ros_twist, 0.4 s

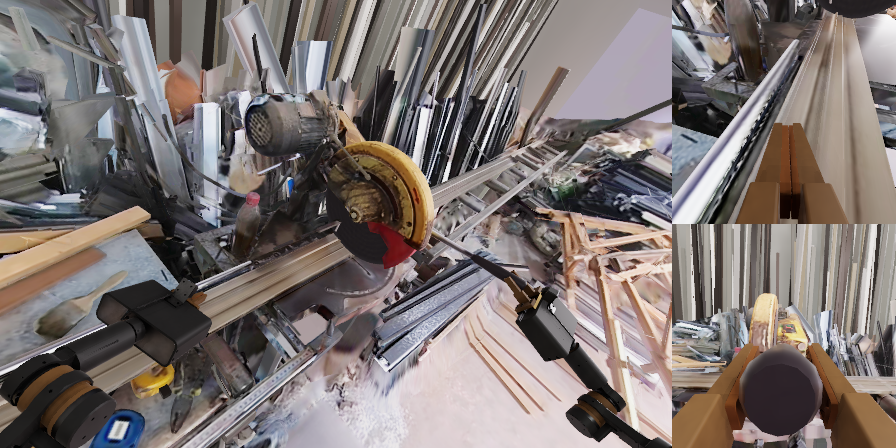R 553 -689 317, 88 38 29, 39 -92 4, 25. L 737 -98 128, 59 -69 -42, -76 -65 0, 0. Base. Head -30 42. Camera 338 -16 677, 64 -51 -58, -38 -86 33

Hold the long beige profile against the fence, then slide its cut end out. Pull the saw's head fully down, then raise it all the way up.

right_twist: {linear: {x: -0.017, y: -0.008, z: -0.154}, angular: {x: 0.11, y: -0.25, z: 0.00}}
right_gripper: {position: 0.000}
left_twist: {linear: {x: -0.001, y: 0.000, z: 0.000}, angular: {x: 0.00, y: 0.00, z: 0.00}}
left_gripper: {position: 0.000}
cmd_vel: {linear: {x: 0.000, y: 0.000}, angular: {z: 0.002}}
head: {pan: 0.00, tilt: -0.01}
